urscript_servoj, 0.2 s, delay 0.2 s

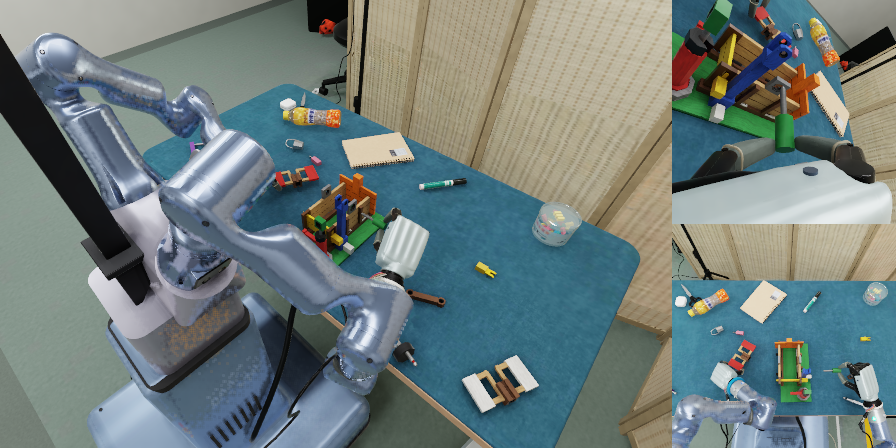R joints 16 -102 1 -55 -95 101 22, 345 -213 171, 42 79 -45, 72 1 70, 15, tips -6 77 132, -4 117 138, -12 86 85, -30 85 81, -49 91 78. L joints -71 -122 -28 -69 -25 109 15, 376 207 30, 43 -20 -88, 36 93 -4, 64, tips -8 54 136, -7 137 144, 5 86 86, 23 87 81, 41 93 79. Camera -130 -521 780, 49 47 -73, 68 -73 0
servoj([0.2832, -1.7860, 0.0158, -0.9652, -1.6668, 1.7700, 0.3823]) # right
rq_move(216) # right
set_thumb([-0.006, 0.077, 0.132]) # right
set_index([-0.004, 0.117, 0.138]) # right
set_middle([-0.012, 0.086, 0.085]) # right
set_ring([-0.030, 0.085, 0.081]) # right
set_little([-0.049, 0.091, 0.078]) # right
servoj([-1.2336, -2.1247, -0.4965, -1.2042, -0.4343, 1.9102, 0.2613]) # left
rq_move(91) # left
set_thumb([-0.008, 0.054, 0.136]) # left
set_index([-0.007, 0.137, 0.144]) # left
set_middle([0.005, 0.086, 0.086]) # left
set_ring([0.023, 0.087, 0.081]) # left
set_little([0.041, 0.093, 0.079]) # left

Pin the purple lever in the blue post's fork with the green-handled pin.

rq_move(255) # right
set_index([-0.004, 0.116, 0.138]) # right
servoj([-1.3045, -2.1796, -0.4337, -1.0864, -0.5196, 1.8532, 0.1862]) # left
rq_move(207) # left
set_thumb([-0.008, 0.053, 0.136]) # left
